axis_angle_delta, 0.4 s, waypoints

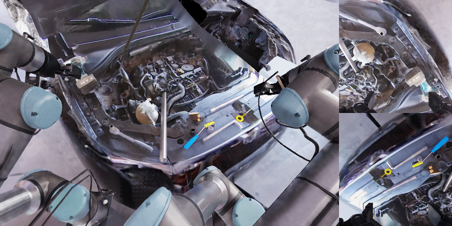R 368 -356 403, 45 1 -89, -2 100 1, 88. L 372 363 425, 50 1 -86, -2 100 0, 88. Camera -101 -27 925, 57 3 -82, 8 -100 2

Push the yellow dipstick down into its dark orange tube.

right position: 0.9 -0.2 -2.1; rotation: -0.34 0.15 0.93 8.9; gripper: 7.5
